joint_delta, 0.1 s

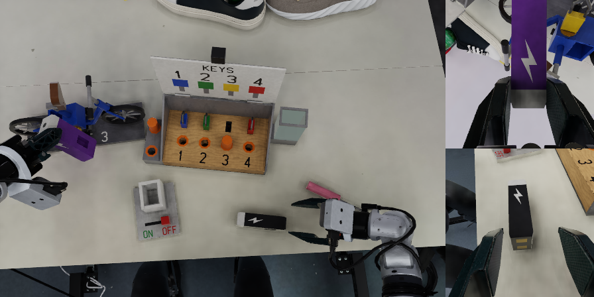R joints 4 -65 4 10 42 -14 79, 202 -188 62, 16 89 -42, 98 -19 -2, 49. L joints -52 93 -29 10 30 -54 -33, 338 230 203, 67 -32 -67, -14 83 -54, 26. Camera 133 -46 835, 27 -1 -96, -3 -100 0

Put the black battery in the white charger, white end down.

R486501566537457437481499 L546521516517645521613474
